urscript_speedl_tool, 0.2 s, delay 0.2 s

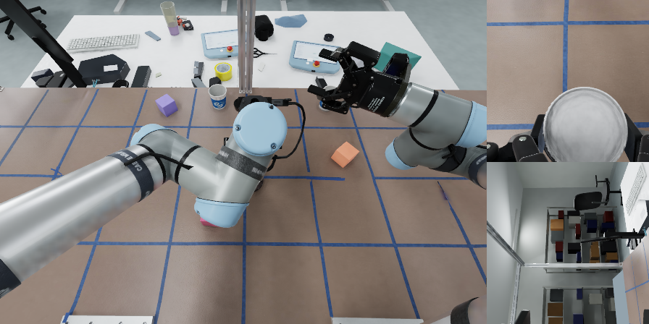R 154 308 404, -87 1 50, 0 100 0, 87. L 24 504 340, 1 87 50, 100 0 -1, 62. Camera 734, 0 87 49, 100 0 0

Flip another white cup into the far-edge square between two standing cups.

speedl(in_tool([0.000, 0.000, 0.000, 0.00, 0.00, 0.00]), a=5) # right
rq_move(1) # right
speedl(in_tool([0.116, -0.011, -0.234, 0.01, -0.02, 0.01]), a=5) # left
rq_move(76) # left
